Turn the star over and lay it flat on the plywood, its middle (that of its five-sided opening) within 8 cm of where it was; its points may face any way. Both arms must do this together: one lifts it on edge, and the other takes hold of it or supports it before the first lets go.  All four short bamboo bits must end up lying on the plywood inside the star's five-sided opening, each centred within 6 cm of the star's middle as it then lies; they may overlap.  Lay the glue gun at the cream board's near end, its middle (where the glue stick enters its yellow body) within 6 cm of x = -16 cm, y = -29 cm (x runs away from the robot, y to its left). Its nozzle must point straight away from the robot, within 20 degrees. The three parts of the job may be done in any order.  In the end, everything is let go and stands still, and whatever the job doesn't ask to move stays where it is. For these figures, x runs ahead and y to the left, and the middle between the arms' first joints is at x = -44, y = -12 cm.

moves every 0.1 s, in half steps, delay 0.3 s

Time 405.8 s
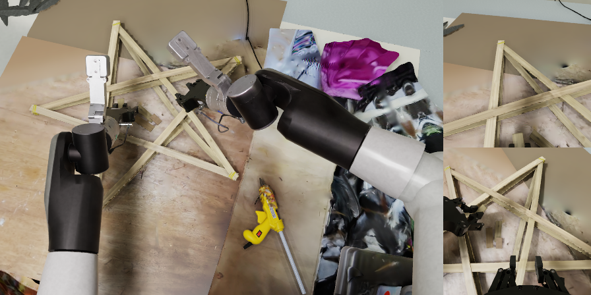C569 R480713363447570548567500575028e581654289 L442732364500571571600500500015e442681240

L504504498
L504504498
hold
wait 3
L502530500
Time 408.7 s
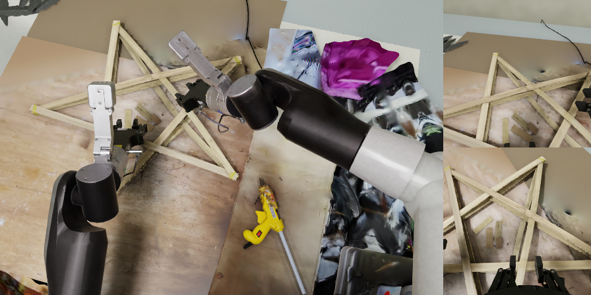C569 R480713363447570548567500575028e581654289 L452714345500563578600499500028e439694220

hold
hold
hold
hold
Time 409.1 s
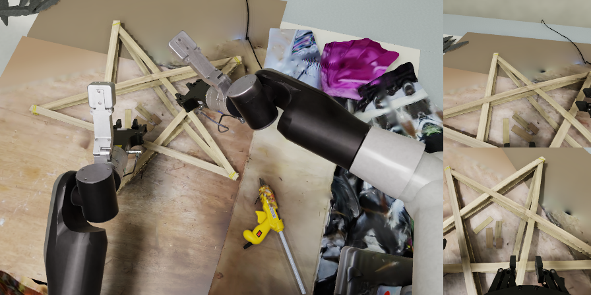C569 R480713363447570548567500575028e581654289 L452714345500562578600500500028e438694220

hold
hold
hold
hold
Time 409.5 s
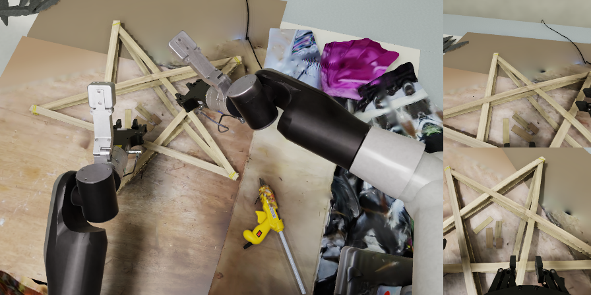C569 R480713363447570548567500575028e581654289 L452714345500562578600500500028e438694220

hold
hold
hold
hold
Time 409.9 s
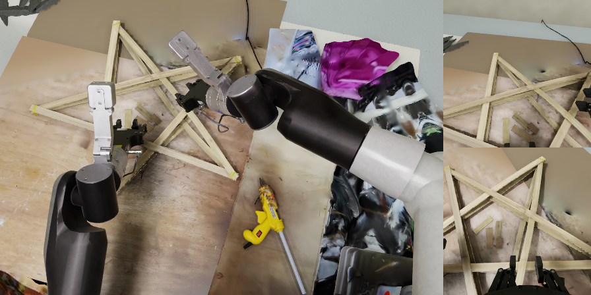C569 R480713363447570548567500575028e581654289 L452714345500562578600500500028e438694220

done
